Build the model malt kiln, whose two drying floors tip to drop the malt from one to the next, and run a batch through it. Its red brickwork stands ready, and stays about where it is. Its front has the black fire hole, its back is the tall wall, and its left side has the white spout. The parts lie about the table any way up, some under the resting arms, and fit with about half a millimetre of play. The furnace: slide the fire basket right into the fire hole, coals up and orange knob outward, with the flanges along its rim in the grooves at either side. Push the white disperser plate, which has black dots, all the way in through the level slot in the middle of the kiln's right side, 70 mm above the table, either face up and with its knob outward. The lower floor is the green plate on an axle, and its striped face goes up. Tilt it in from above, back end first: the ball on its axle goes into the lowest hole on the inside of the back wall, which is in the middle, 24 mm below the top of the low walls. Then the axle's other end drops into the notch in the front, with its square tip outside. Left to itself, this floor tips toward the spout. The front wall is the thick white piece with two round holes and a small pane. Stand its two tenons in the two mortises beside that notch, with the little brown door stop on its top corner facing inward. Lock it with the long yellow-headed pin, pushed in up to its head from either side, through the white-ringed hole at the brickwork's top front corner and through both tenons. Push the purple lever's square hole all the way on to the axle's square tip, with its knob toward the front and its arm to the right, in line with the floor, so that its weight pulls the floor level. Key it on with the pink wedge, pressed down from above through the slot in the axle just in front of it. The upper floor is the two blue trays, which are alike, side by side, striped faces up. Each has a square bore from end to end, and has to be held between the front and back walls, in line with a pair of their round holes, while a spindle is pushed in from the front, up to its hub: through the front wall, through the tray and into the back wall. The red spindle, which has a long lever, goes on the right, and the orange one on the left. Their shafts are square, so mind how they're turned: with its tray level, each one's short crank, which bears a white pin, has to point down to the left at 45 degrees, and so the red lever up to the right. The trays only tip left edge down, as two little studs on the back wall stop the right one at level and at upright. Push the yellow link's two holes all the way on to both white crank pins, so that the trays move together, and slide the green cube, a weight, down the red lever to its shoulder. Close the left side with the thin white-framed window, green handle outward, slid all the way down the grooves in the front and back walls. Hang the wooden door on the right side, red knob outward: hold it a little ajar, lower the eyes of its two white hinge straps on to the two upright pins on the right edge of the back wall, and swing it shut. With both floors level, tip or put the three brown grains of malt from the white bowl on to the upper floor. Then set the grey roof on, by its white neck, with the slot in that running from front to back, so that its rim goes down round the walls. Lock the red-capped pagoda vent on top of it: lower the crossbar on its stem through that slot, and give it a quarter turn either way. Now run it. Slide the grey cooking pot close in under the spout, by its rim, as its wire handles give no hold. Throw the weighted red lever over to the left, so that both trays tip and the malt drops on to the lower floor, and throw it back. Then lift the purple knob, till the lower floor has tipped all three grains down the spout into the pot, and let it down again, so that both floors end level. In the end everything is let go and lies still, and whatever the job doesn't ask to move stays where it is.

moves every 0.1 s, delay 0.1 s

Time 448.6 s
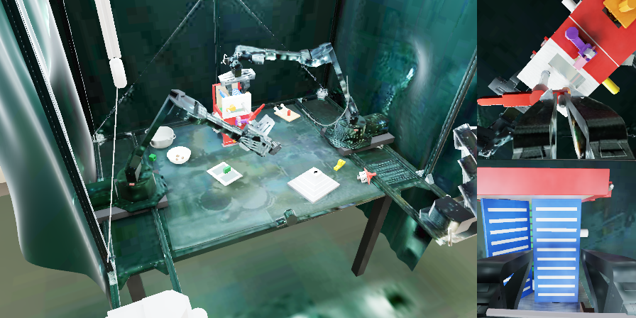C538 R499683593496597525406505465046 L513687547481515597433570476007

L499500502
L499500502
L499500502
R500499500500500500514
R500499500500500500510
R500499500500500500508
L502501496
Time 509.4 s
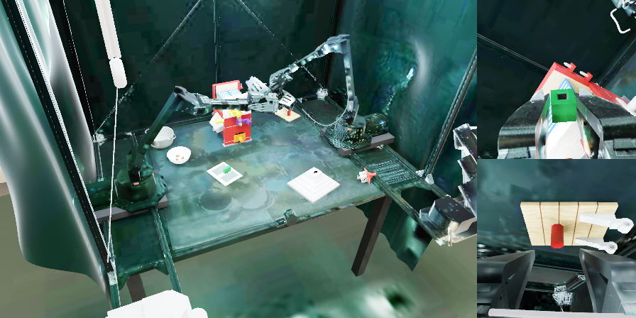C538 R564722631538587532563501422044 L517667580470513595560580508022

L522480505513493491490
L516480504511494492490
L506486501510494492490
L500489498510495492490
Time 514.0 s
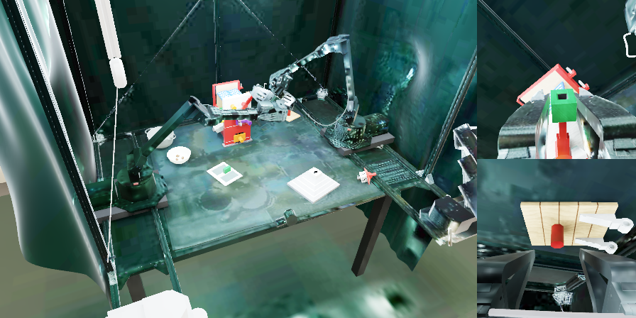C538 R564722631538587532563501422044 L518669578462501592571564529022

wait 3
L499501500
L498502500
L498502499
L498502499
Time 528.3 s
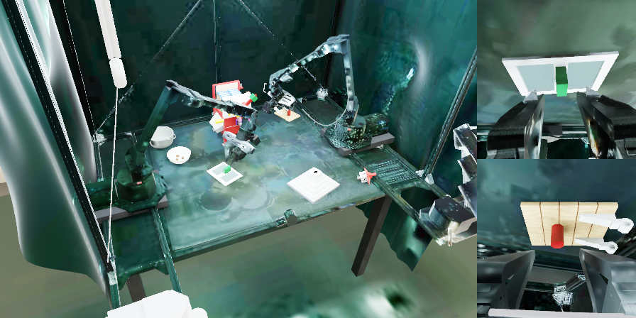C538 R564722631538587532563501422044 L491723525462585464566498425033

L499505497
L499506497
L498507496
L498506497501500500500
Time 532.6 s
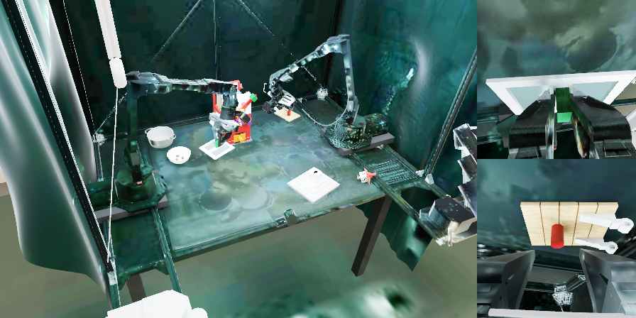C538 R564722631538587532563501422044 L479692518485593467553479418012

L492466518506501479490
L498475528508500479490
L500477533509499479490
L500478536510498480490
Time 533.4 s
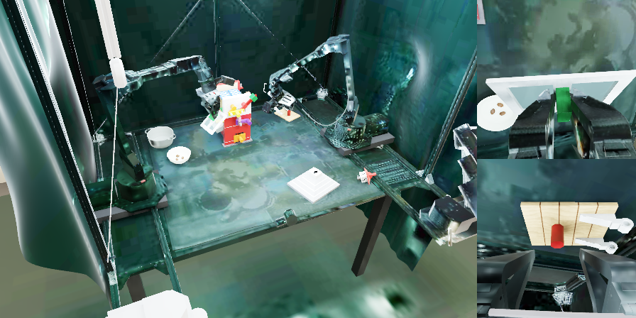C538 R564722631538587532563501422044 L476675538528595489541478411012

L491471538516497484490
L489468537518497485490
L487469537518497487490
L484467536519496488490
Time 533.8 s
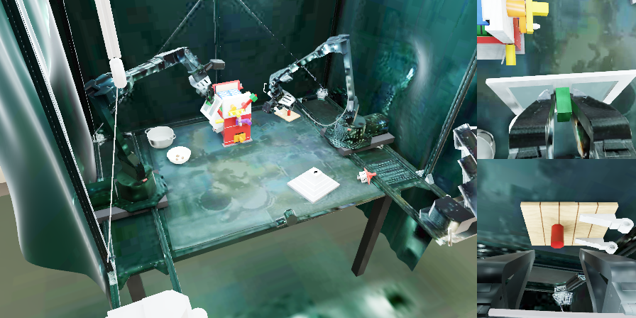C538 R564722631538587532563501422044 L473665550544589509540490409012

L482467535520496489490
L479465533520496490490
L478465532520495492490
L476463531521495493490
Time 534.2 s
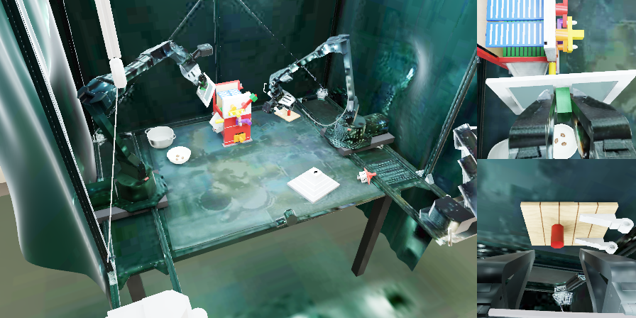C538 R564722631538587532563501422044 L466654561552579531543507410012

L476463530521495493490
L490475532514499490490
L506488535507503486490
L521502533499505484490
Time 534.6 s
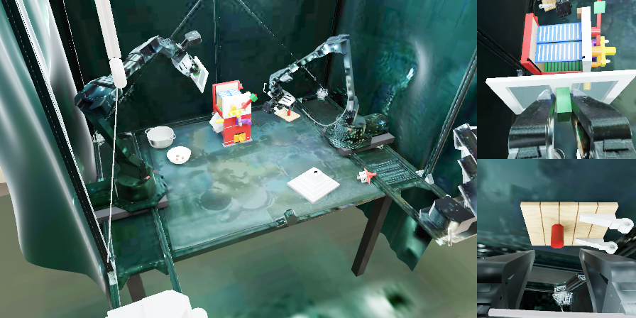C538 R564722631538587532563501422044 L462646571560567544543519412012

L528508530494506484490
L523506522495505488490
L520505521495503488490
L518506522496502488490
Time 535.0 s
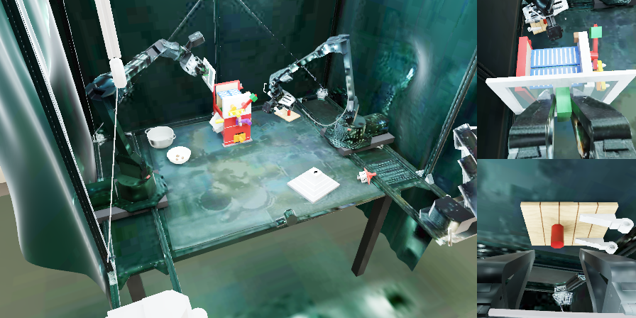C538 R564722631538587532563501422044 L471651577573560534538506408012

L517506522497502489490
L513503520498501491490
L510503516499500494490
L507503512500499496490
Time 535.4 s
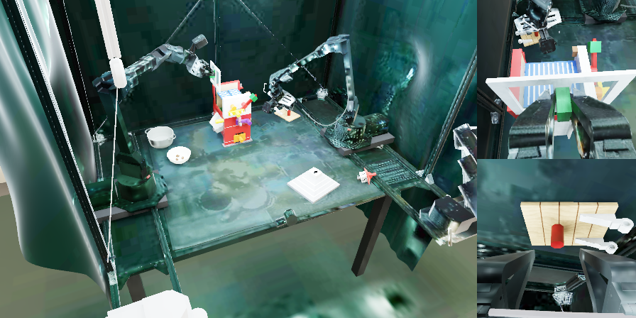C538 R564722631538587532563501422044 L477655582579554529536498407012

L505502510501499497490
L505502508
L505504507
L505505506
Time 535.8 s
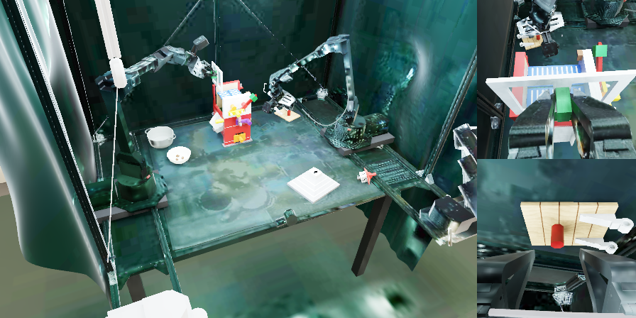C538 R564722631538587532563501422044 L478656584579553531537498407012

L506506504
L505504504
L504503503
L503501503
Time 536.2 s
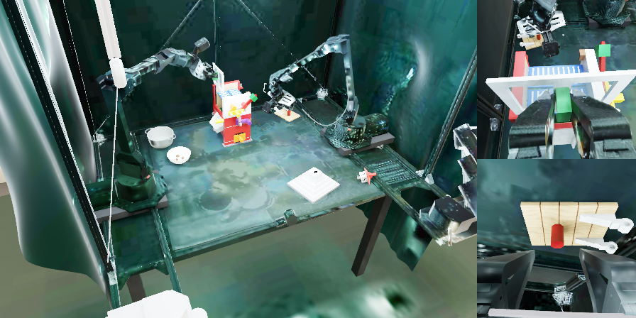C538 R564722631538587532563501422044 L479658585579552530537498407012

L502500503
L502499502
L502499502
L502499502
L501499502
L501498501
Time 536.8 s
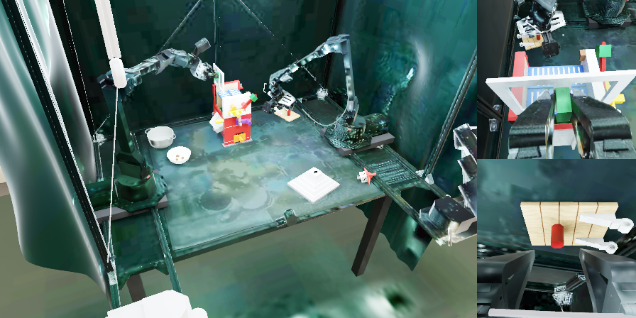C538 R564722631538587532563501422044 L479659585580552530537498407012

hold
L500498501
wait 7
L500503500
L500505501499501499490
L500507500
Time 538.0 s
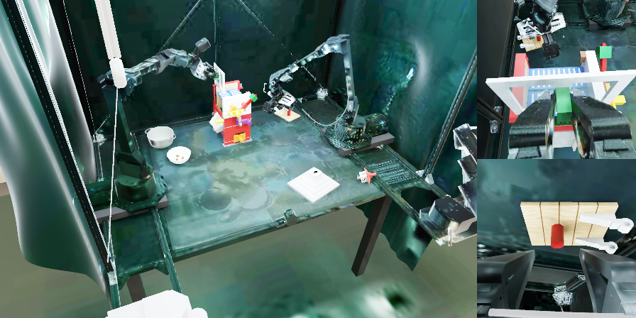C538 R564722631538587532563501422044 L480659585580551530536498407012

L498508501
L498507500
L497507500
L497505500
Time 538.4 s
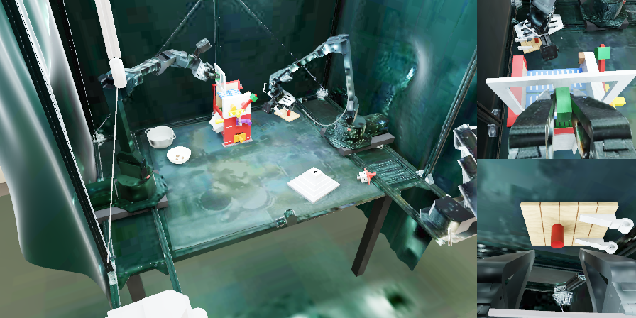C538 R564722631538587532563501422044 L480659585581551529535498406012

L496506500
L496506500
L497505500
L497503501
L497502501
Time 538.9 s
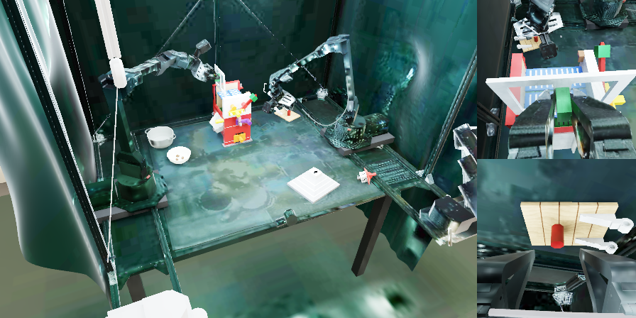C538 R564722631538587532563501422044 L480660585581551529535497406012

L498501501
hold
hold
hold
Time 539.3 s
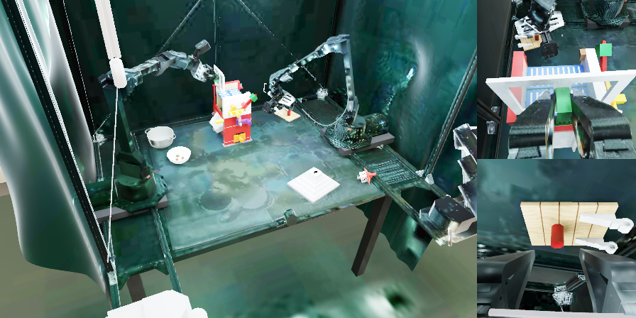C538 R564722631538587532563501422044 L479661586581551529536497407012

hold
hold
L500500499
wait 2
L500500500
L500502500
L500502500
L500503500
L500503500
L500505500
L500504500
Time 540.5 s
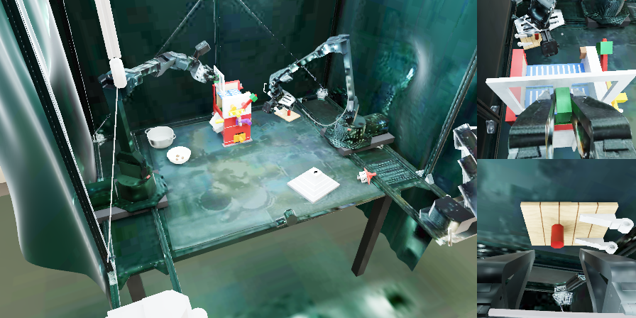C538 R564722631538587532563501422044 L479662585581551529536497407012

L500504500
L500505500501499501490
L500505500
L501504499
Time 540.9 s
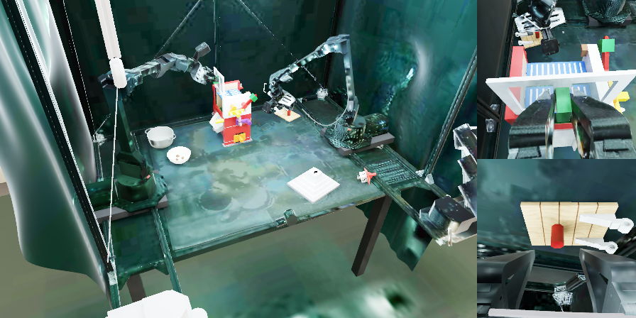C538 R564722631538587532563501422044 L479663585580552530537497407012

L501503499
L501505498502501501490
L501506498503501501490
L501507499
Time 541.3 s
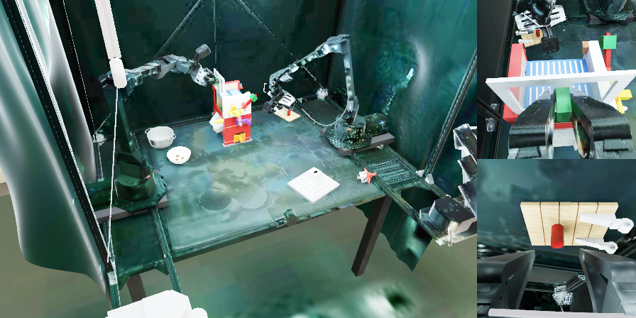C538 R564722631538587532563501422044 L479665585580552531536499407012

L500507499
L501507499
L501506499
L501507499
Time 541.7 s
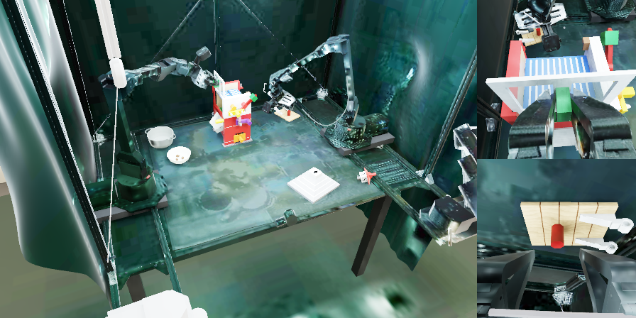C538 R564722631538587532563501422044 L479667585580551531536500407012

L501509499
L501509499
L501511500
L501512500
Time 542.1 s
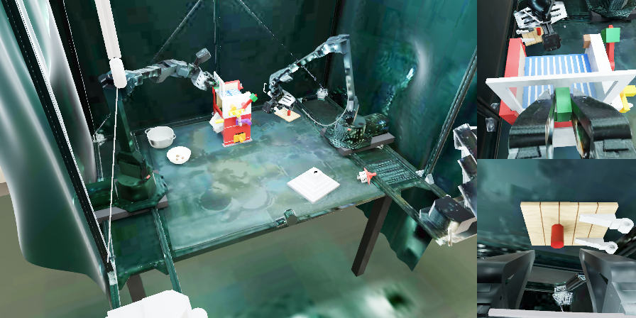C538 R564722631538587532563501422044 L479669585580551532536501407012

L501511500
L501511499
L501511500
L501511500
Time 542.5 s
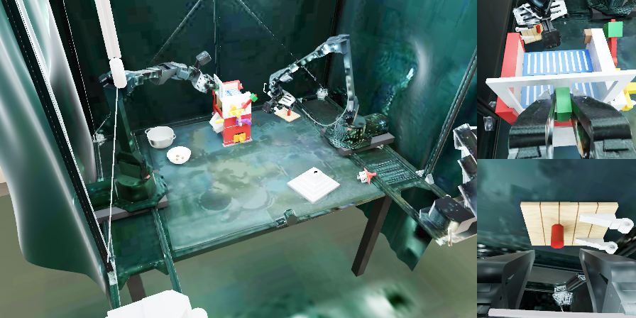C538 R564722631538587532563501422044 L479672585580551532536501407012

L501511499
L501511499
L501510499
L501511499
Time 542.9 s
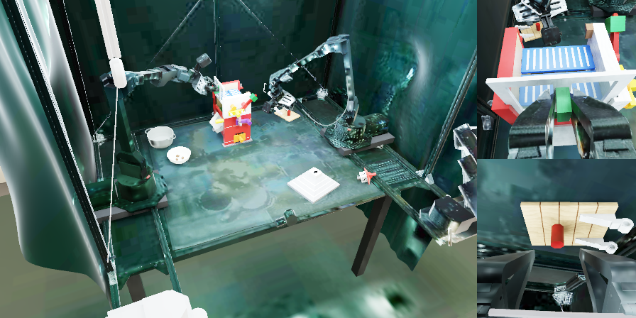C538 R564722631538587532563501422044 L479674585580551532536501407012

L501511499
L501511499
L501510499
L501511499
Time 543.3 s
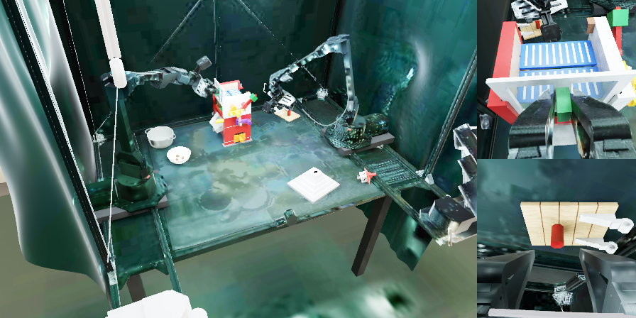C538 R564722631538587532563501422044 L479677585580551532536501407012

L501511499
L501511499
L501511499
L501510499
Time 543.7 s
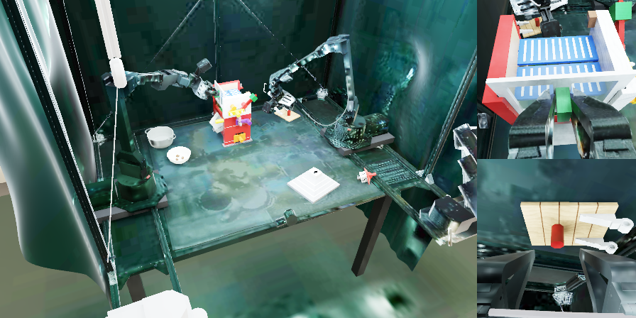C538 R564722631538587532563501422044 L479679585580551532536501407012

L501510499
L501511499
L501510499
L501510499
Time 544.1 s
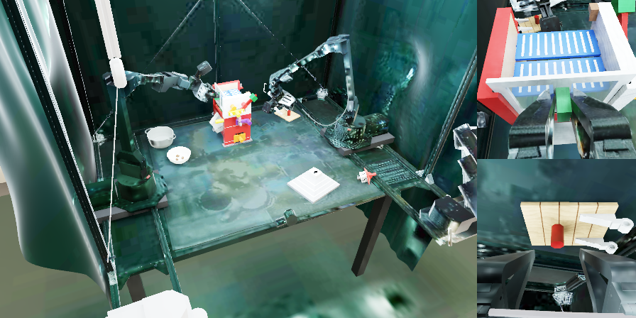C538 R564722631538587532563501422044 L479682585580551532536501407012

L501510499
L501510499
L501507499
L501504499
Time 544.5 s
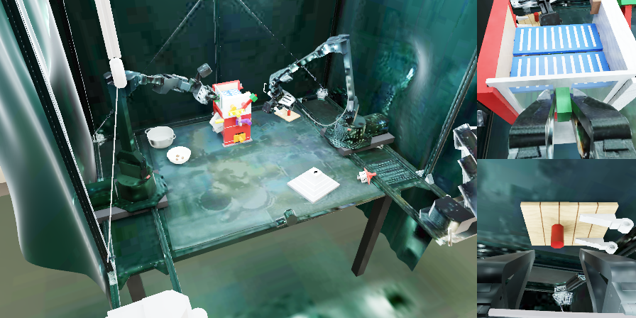C538 R564722631538587532563501422044 L479684585580551532536501407012

L501503499
L502502499
L502502499
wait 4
R501502501500499500493 L500501500500500500521
R503506502500500500493 L500501500500500500521
R503506502500500500495 L500500500501500500516
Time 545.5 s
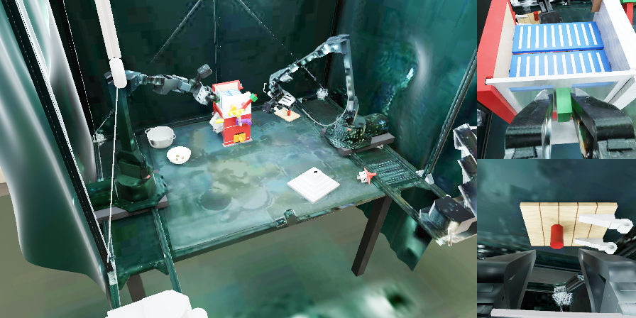C538 R564722631537587532563501423038 L480685585580551531536500407029

R505508503
R506509504
R506508503
R507508504
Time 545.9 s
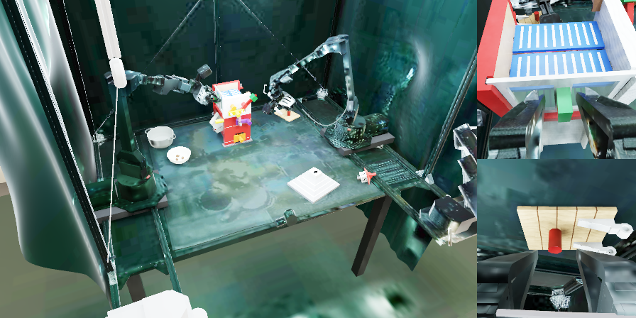C538 R564724632537587532564501423037 L480685585580551532537501407031

R507509504
R507509503
R507508503
R508508503
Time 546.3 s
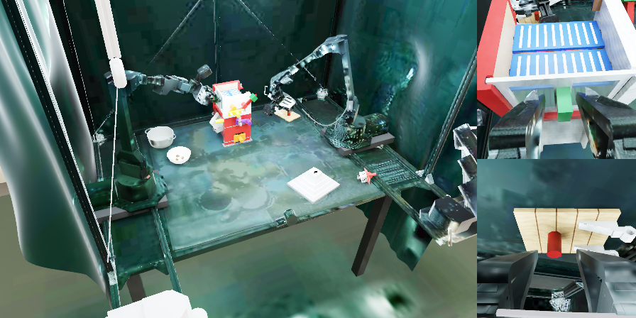C538 R565727633537587532564501423037 L479685585580551532537501407031

R508509504
R508510504
R508510504
R508510504
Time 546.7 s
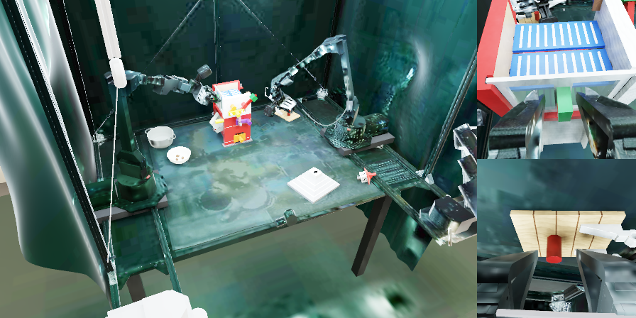C538 R566729634537587532564501423037 L479685585580551532537501407031

R507507503
R506504501
R505503501
R505503501
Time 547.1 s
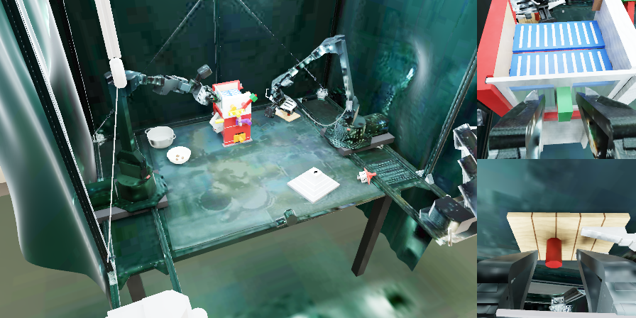C538 R567730634537587532564501423037 L479685585580551532537501407031

R505503500
R505502500
R503501501
R502501501
R502501500
hold
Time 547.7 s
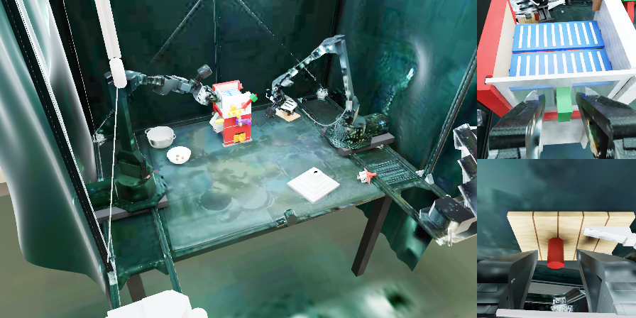C538 R568731634538587532563501423037 L480685585580551532537501407031

hold
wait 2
R500500500500500500463
R500500500500500500463
R499500500500500500478
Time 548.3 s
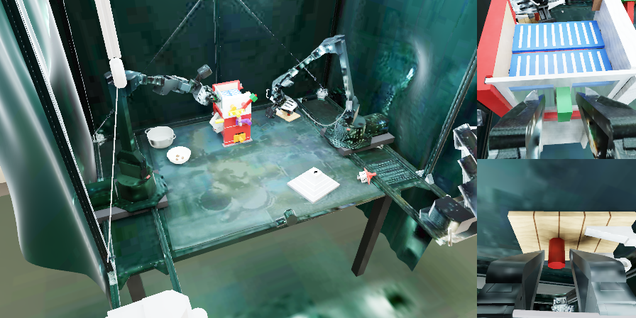C538 R568731634538587532563501423015 L480685585580551532537501407031

R499500500500500500486
R499500500500500500486
R499500500500500500486
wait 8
R500490500 L497498499
R500481500 L494496498
R496468499499499502490 L493495497
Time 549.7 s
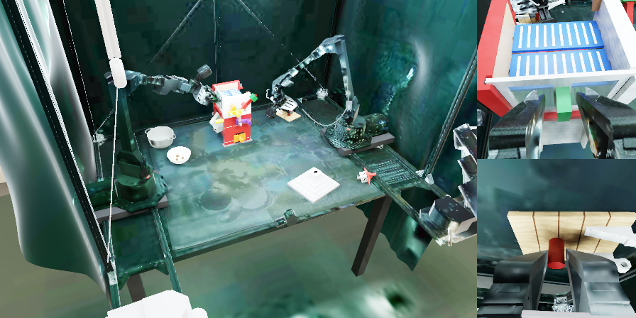C538 R569730634539587531563499422015 L479684585580551532536502407031

R492457499498499505490 L491496498
R491459498498500506490 L491497500
R490458497497500507490 L491495500
R489457496495500508490 L491493499
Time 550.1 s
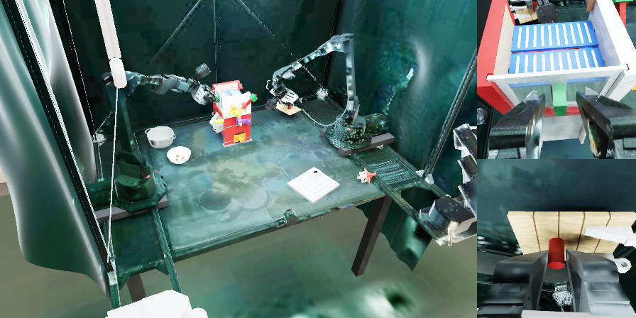C538 R567718632536589528564499423015 L478683584580551532536502407031

R488454496495500509490 L491491499
R488454495494500510490 L490490500499499501500
R487453494494500511490 L490491499
R487453493494500511490 L490489500
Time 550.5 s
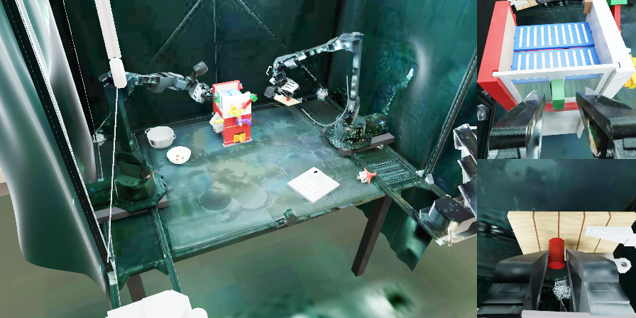C538 R563704630528594520564498423015 L475680582580552531535501407031

R486454492493500512490 L494485502501500501500
R484455490492499513490 L497482505501500502500
R485458491492499512490 L500480506
R483463488490499514490 L502476507502500503500
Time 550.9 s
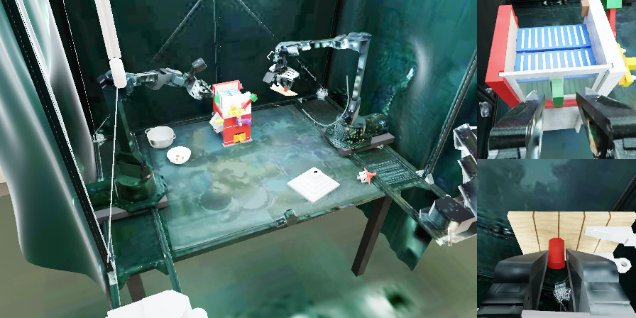C538 R559691626517598510564497423015 L474676582579554530535502406031

R480468486489499517490 L504471508502500504500
R477477485488499519490 L508469508503501506500
R477484485487499519490 L510470508503502507500
R476489484487499519490 L511472509504501508500
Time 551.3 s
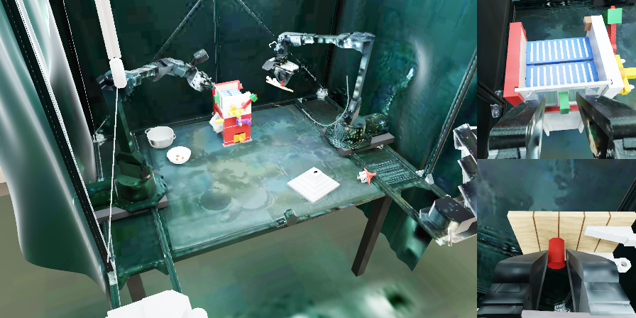C538 R552685621499600494565496424015 L475667584575558531534505406031

R476490484487499519490 L511476512504500508500
R475490483487499520490 L512482513503500509500
R477492482486499519490 L512485514503500509500
R478493482486499519490 L513491515503500510500
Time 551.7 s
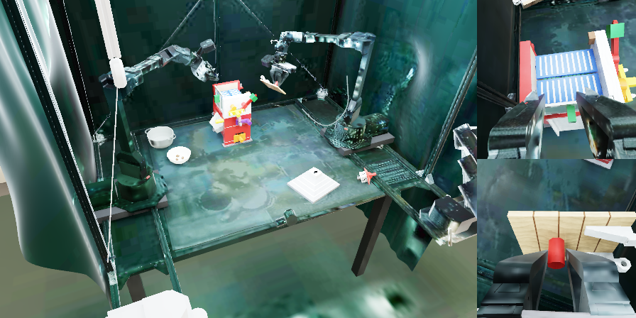C538 R544684615479595478567497426015 L479659588569565533533512406031

R479494482486500518490 L514495515503500510500
R478496481485500518490 L515497514504500510500
R478498481485499518490 L514497515504500510500
R479501482485500517490 L514498515504499509500
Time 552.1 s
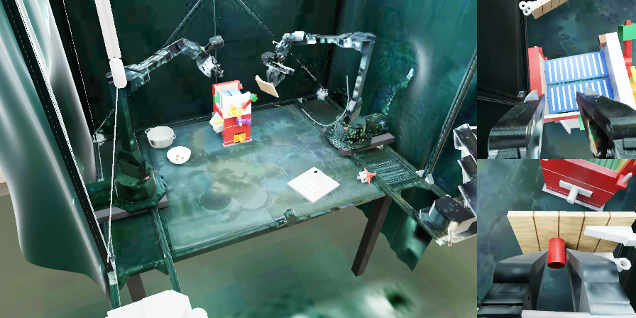C538 R537683609461584462568499427015 L483658592560572535531519407031

R479502482485500517490 L514500515504499509500
R478501483485500517490 L513501515504499509500
R477499483484500517490 L513500514504499509500
R477495484485501516490 L512498512503499507500
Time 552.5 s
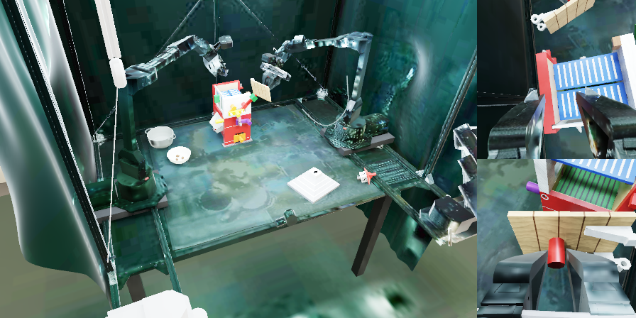C538 R530684603447567448570500428015 L487659596551577538529526408031

R479492485487501514490 L510497510502500505500
R482491487490501512490 L507496508502500504500
R484493489493501508490 L505496507502499503500
R486495490496500504490 L505495505
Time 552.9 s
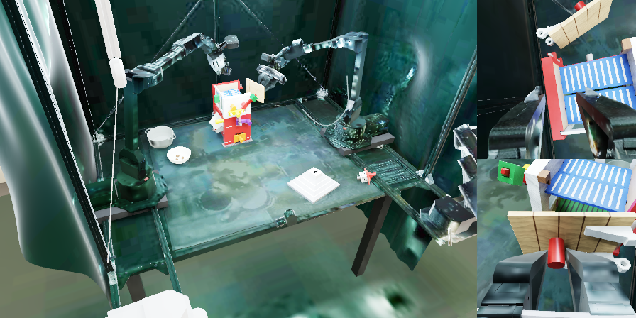C538 R524682600438553442568500427015 L489659599547579539526529408031

R487496490498500502490 L505496504
R487495491 L504497504501499501500
R487493493 L504497505
R487492494499499503490 L504497504501499501500
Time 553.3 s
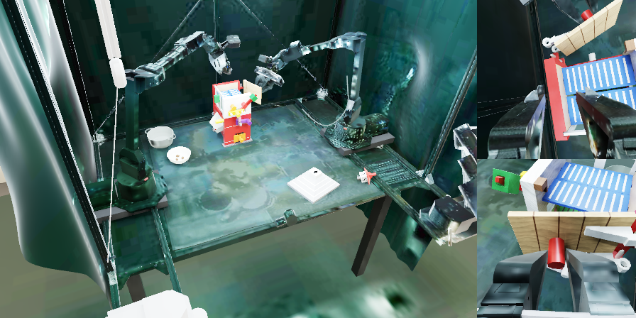C538 R521683598438552441568499427015 L489658599545580539526530408031

R488492494499499503490 L505496504
R489492494499499503490 L504496503
R492493495 L504496503
R494492496 L503497503
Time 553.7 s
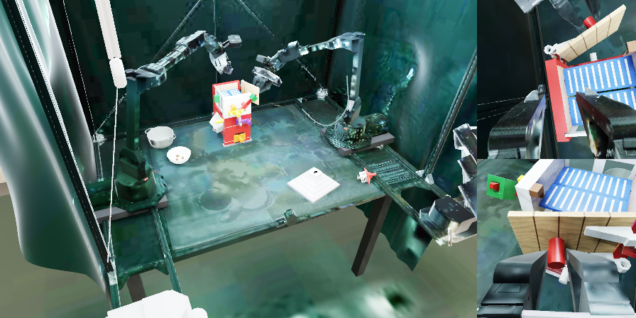C538 R519683598438551441569499427015 L490658600544581539525531408031

R495492496 L502497503
R495492496 L502497502
R495492496 L502498502
R496494495 L502498502
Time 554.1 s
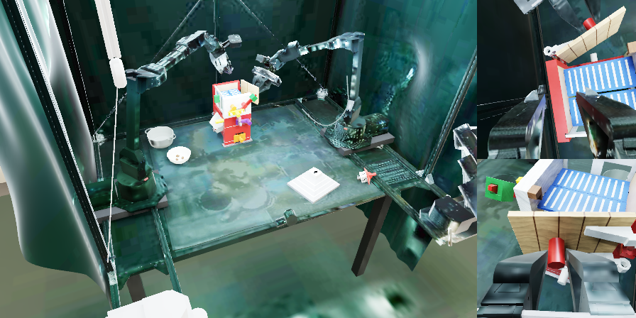C538 R518682597437551441568499427015 L490658600544580540526531408031

R497496496 L502499502
R499497500 L501498501
R500499502 L500500500
R500499502
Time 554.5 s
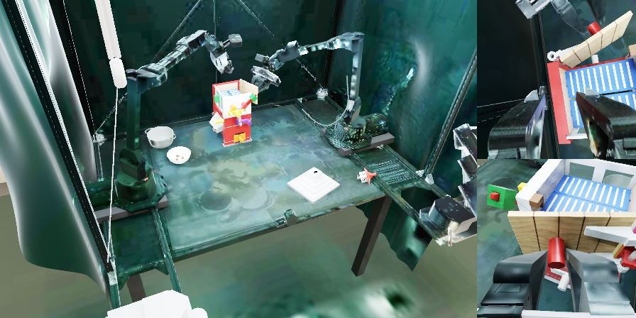C538 R517681596437550440569500428015 L491657600544580540526531409031

R500500502
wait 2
R501502502
R501504502
R501504502
R501505501
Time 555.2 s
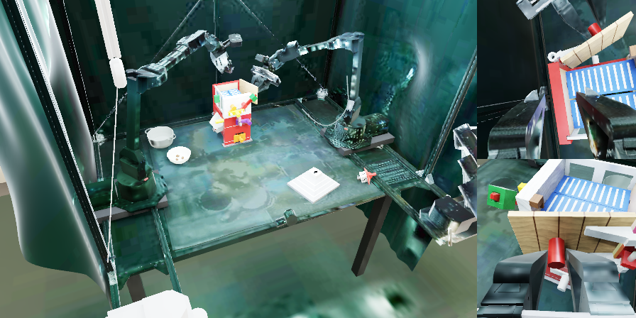C538 R517681596437550440569500428015 L491657601545580540526531409031

R501505501
R502505501
R502504501
R502505501
R502504501
